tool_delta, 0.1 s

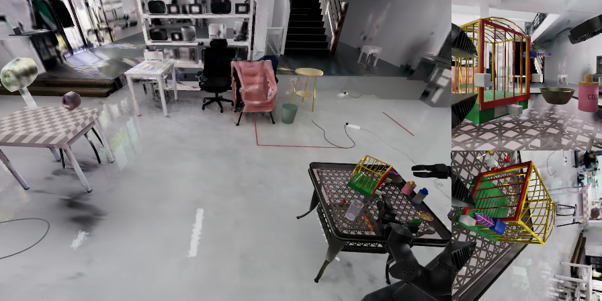R 1164 861 964, -84 37 41, 43 -1 90, 43. L 929 960 829, 35 1 94, 0 100 -1, 46. Camera 1055, 0 59 81, 100 0 0

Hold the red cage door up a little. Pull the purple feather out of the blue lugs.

R501491514488501505499 L495510531500500500499
